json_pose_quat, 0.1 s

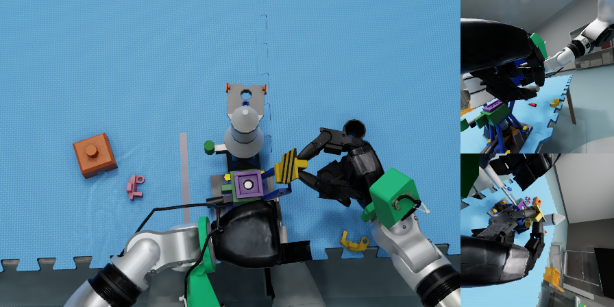R 313 -83 184, 9 100 5, 99 -9 12, 11, tips -2 73 132, -1 91 129, -43 38 56. L 205 -56 138, 18 -52 -84, 24 85 -47, 14, tips 11 -76 131, 10 -93 131, -37 -38 67. Camera 79 29 1040, 29 -2 -96, -7 -100 0
{"right": {"position": [0.313, -0.083, 0.184], "rotation": [0.456, -0.478, -0.497, -0.563], "gripper": 0.011, "thumb": [-0.002, 0.073, 0.132], "index": [-0.001, 0.091, 0.129], "middle": [-0.043, 0.038, 0.056]}, "left": {"position": [0.205, -0.056, 0.138], "rotation": [0.117, 0.093, 0.954, -0.260], "gripper": 0.014, "thumb": [0.011, -0.076, 0.131], "index": [0.010, -0.093, 0.131], "middle": [-0.037, -0.038, 0.067]}}

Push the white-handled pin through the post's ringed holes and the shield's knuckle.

{"right": {"position": [0.313, -0.082, 0.184], "rotation": [0.456, -0.478, -0.496, -0.563], "gripper": 0.000}, "left": {"position": [0.204, -0.064, 0.133], "rotation": [0.117, 0.097, 0.952, -0.264], "gripper": 0.000, "index": [0.010, -0.094, 0.131]}}
